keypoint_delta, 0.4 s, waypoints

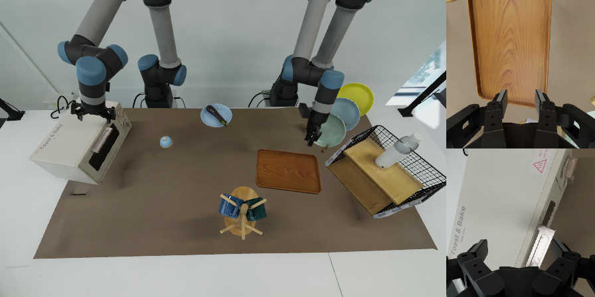R -513 636 561, -43 90 9, 89 42 18, 85. L 407 744 550, -4 95 -32, 12 32 94, 38. Camera 901, 2 83 56, 100 -2 0

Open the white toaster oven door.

R495510482490485528484502468 L500500500500500500500500500
